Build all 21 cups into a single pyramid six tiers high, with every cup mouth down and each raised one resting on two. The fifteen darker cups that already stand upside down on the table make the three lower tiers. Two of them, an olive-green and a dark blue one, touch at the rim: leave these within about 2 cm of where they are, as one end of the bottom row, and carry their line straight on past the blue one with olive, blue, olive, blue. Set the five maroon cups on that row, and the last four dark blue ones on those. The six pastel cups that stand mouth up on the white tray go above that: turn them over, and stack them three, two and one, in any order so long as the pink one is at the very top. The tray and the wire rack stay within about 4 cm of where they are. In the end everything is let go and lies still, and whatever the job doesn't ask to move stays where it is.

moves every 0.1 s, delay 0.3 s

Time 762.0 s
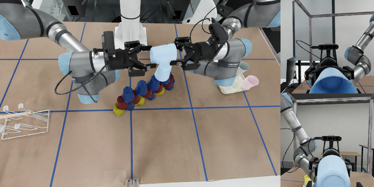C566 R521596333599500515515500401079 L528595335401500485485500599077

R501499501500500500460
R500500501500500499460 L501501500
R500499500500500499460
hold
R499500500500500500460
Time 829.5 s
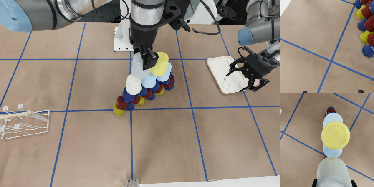C566 R506598326500600501547500412063 L618632323477597487455501589087

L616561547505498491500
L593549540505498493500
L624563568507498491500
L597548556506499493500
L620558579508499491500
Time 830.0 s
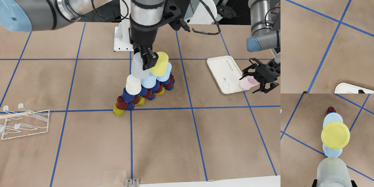C566 R506598326500600501547500412063 L658655334490599492453502588087

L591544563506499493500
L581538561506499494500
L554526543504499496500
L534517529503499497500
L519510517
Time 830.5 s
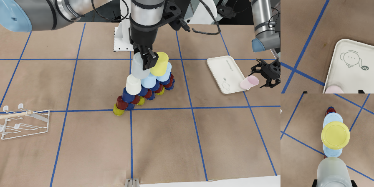C566 R506598326500600501547500412063 L686668350497600497453501588087

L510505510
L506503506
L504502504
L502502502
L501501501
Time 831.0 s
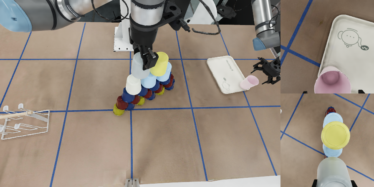C566 R506598326500600501547500412063 L697673358500600500452500588087

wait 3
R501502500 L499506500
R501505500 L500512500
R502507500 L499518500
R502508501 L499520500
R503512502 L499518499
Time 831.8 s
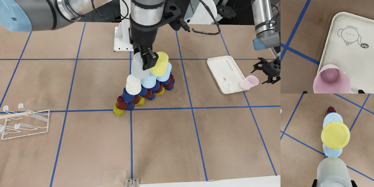C566 R506598326500600501547500412063 L698674359500600501452500587087

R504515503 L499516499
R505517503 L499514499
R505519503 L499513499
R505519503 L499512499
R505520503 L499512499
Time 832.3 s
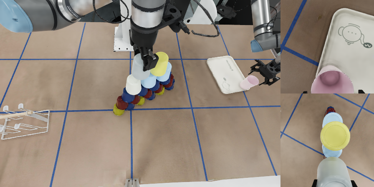C566 R506600326500600500547500412063 L698679359500600501452500587087

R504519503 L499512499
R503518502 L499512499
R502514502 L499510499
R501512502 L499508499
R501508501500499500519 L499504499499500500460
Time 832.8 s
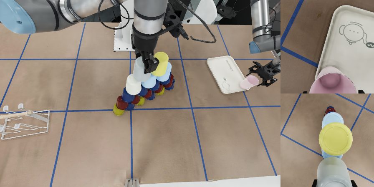C566 R507605326500600500547500412063 L698683360500600501452500587087

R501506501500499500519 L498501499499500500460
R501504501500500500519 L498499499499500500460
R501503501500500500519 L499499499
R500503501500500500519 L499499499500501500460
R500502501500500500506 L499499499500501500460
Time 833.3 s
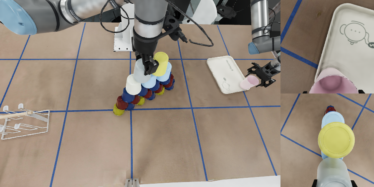C566 R508608326500600500547500412063 L698685359500600500451500587082

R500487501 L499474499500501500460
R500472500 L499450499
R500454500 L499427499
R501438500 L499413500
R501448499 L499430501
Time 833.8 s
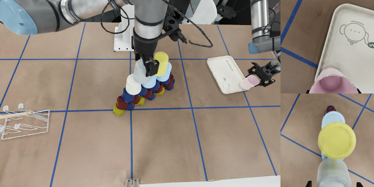C566 R508608327500600500547500412082 L698683359500600500452500588077

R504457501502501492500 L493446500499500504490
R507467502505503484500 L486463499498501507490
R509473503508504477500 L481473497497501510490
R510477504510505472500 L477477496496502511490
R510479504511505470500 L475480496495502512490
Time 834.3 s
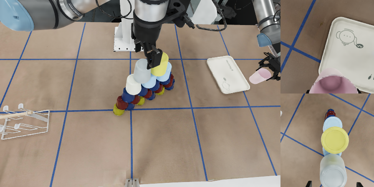C566 R508595327502600501547500412082 L697663359500600500452500588077

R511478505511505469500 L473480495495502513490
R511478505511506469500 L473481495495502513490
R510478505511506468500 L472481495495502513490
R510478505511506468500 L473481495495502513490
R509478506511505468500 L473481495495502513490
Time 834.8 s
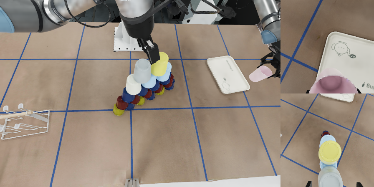C566 R512589328530595509542496409082 L691656358488599496454498589077

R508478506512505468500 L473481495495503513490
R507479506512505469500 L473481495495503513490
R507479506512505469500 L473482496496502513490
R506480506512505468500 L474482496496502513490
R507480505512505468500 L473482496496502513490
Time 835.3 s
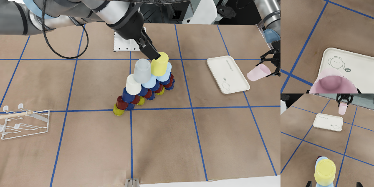C566 R516583329560578516534493406082 L682650357475596492457496590077

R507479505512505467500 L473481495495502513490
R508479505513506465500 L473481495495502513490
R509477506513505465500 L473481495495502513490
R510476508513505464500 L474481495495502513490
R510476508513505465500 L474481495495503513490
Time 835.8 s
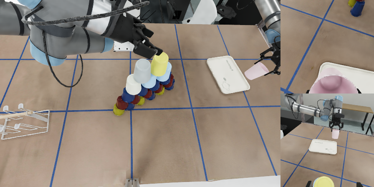C566 R519578330582554518526493404082 L674645356462592489459494591077

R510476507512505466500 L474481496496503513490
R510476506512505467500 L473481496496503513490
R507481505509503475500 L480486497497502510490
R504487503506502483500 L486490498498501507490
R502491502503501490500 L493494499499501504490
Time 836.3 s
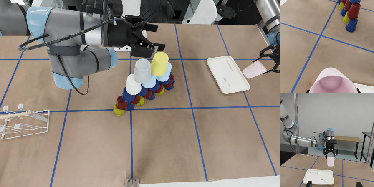C566 R522572332597519517518497402082 L666639354449585485462494592077

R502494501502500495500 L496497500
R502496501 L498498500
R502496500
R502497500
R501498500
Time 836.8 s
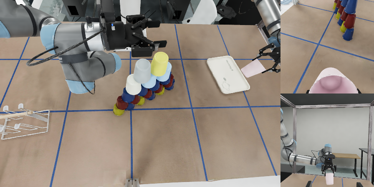C566 R523569332599501515515500401082 L662636354443581485464493593077

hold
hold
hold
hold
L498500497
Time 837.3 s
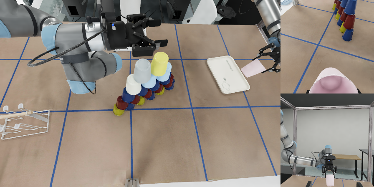C566 R524568333599500516516501401082 L662636354443581485465493593077

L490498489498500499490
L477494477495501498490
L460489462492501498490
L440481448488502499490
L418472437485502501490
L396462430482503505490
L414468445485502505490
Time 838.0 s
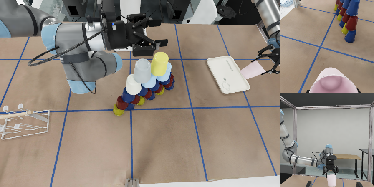C566 R524568333599500516516500401082 L657635349444581482465496593077

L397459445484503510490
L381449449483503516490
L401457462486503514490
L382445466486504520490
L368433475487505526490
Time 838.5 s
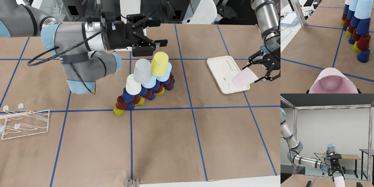C566 R524569332599500516516500401082 L628624329439574470467511594077

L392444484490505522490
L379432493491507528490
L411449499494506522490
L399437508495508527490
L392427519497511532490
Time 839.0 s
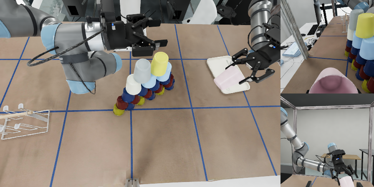C566 R524568332599500516516500401082 L596609321426556464467516593077

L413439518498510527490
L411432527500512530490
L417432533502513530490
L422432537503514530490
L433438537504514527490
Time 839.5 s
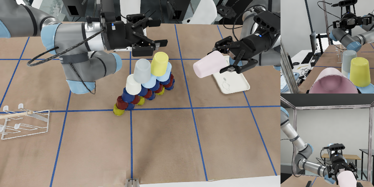C566 R524568332599500516516500401082 L566590323410531469471512595077

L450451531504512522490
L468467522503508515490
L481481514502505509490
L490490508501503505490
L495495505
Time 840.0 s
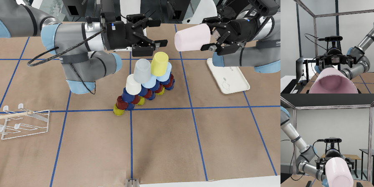C566 R524569332599500516516501401082 L545572333402506481481502598077

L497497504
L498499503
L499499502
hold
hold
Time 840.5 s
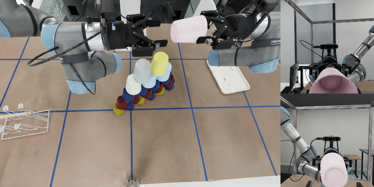C566 R524569332599500516516501401082 L542568335401500484484500599077

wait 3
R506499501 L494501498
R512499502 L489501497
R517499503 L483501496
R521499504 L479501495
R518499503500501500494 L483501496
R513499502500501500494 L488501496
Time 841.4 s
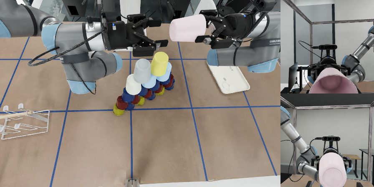C566 R525568332599500516516500401082 L540568336401500485485500599077

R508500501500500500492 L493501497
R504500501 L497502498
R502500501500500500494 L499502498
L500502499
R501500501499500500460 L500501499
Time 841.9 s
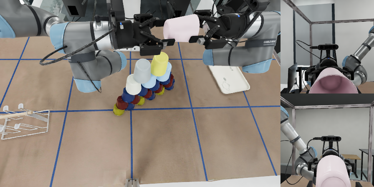C566 R529568333599500515515501401076 L536568335401499485485500599077

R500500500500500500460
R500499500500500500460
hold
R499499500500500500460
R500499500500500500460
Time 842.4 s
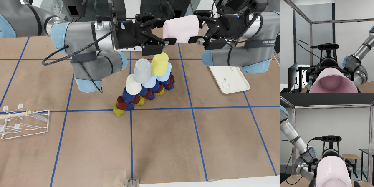C566 R530568333599500515515500401070 L536568335401500485485500599077

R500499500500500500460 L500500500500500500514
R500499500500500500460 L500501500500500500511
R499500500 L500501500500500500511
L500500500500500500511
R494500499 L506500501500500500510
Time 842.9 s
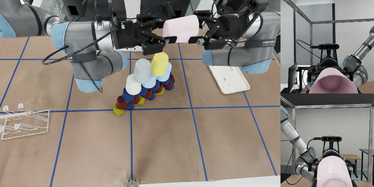C566 R530568333599500515515500401063 L536568335401500485485500599077

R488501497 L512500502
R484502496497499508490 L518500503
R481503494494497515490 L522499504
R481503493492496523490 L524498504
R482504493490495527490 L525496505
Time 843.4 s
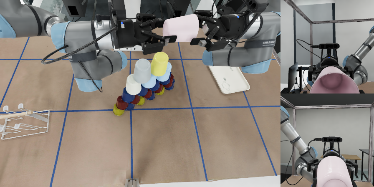C566 R529568334599500516516500401063 L536568335401500485485500599087

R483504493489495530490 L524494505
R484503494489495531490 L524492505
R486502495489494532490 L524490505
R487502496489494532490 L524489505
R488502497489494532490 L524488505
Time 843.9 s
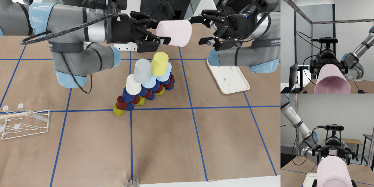C566 R524570332595524518520496402063 L543568336401500485485500599087

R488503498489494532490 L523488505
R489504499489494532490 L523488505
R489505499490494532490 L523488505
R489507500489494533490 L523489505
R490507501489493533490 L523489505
